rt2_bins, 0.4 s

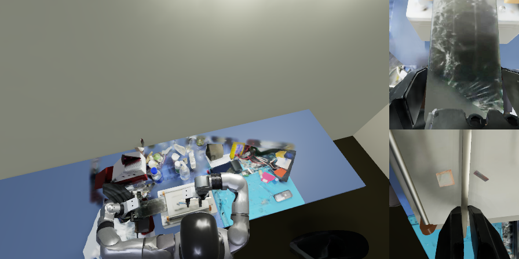R 214 -24 117, 1 -3 -100, 100 2 1, 7. L 181 267 105, 13 -67 -73, -98 -19 -1, 72. Camera -87 11 1150, 56 -2 -82, -6 -100 -2

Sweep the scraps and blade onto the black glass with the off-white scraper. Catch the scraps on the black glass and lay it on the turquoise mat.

0 135 129 140 128 126 158 255 128 128 128 128 128 128 68
